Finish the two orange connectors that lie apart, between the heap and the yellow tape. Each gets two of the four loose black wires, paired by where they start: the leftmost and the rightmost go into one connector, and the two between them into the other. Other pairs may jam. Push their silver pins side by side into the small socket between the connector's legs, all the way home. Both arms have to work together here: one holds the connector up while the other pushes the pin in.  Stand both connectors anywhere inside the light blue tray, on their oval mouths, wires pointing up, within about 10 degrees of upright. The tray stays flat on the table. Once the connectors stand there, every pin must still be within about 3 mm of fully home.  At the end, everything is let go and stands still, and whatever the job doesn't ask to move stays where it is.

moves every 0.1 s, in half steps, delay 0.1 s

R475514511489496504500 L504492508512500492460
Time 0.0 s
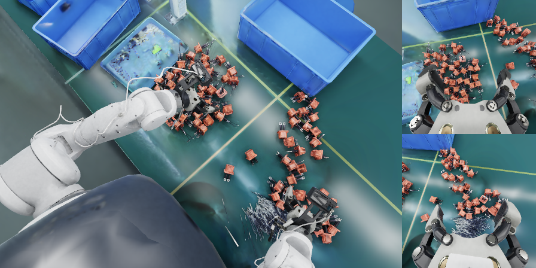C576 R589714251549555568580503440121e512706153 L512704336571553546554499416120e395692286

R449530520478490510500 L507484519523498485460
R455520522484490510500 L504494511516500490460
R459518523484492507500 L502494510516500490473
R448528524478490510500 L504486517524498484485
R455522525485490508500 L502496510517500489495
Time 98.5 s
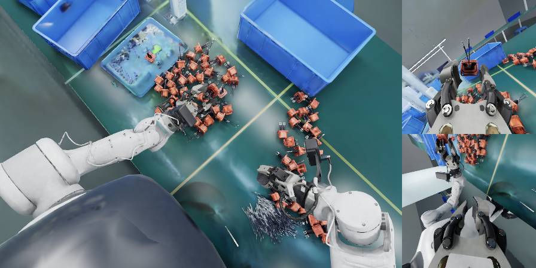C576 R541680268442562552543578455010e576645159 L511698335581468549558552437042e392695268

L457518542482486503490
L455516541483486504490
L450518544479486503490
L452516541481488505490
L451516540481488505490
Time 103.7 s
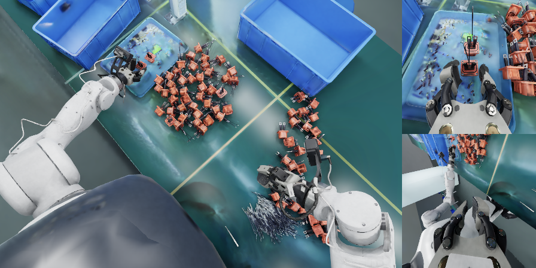C576 R541680268442562552543578454010e576645159 L439754389549543576585497447042e383688276

L501502498500500500521
L501500498500500500521
L501502498500500500518
hold
hold
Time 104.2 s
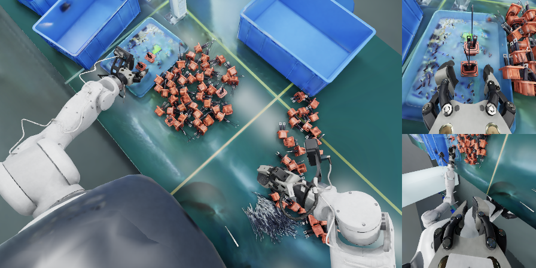C576 R541680268442562552543578454010e576645159 L440754389549543576585497447061e383688276

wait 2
L490488484
L479476469
L473468461
L474466460
L481454460
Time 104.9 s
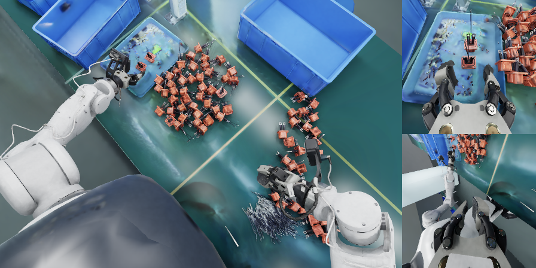C576 R541680268442562552543578454010e576645159 L436749383549542576585497447061e378686270

L490442463
L500424466
L504414467
L504444480
L502480494
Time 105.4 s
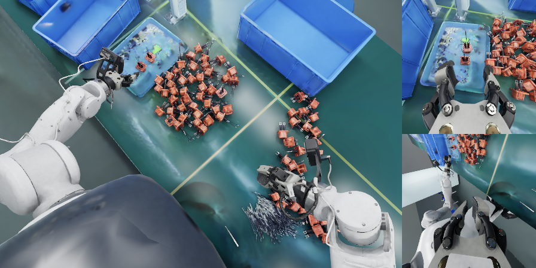C576 R541680268442562552543578454010e576645159 L435733375549543576585497447061e370680261

hold
hold
hold
hold
hold
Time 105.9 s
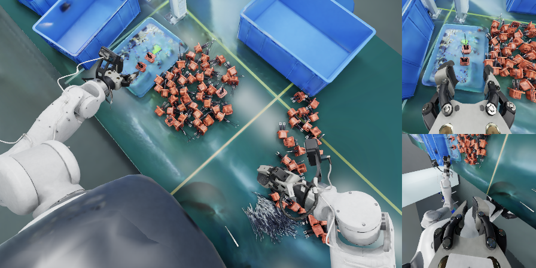C576 R541680268442562552543578454010e576645159 L435732374549542576585497447061e370679260

hold
hold
hold
hold
hold
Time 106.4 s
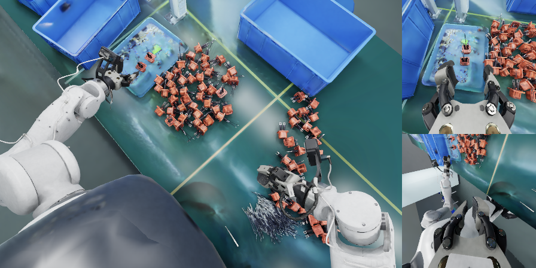C576 R541680268442562552543578454010e576645159 L435732374549543576585497447061e370679260

hold
hold
hold
hold
hold
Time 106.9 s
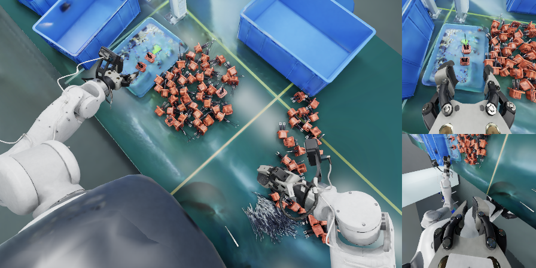C576 R541680268442562552543578454010e576645159 L435732374549543576585497447061e370679260

done
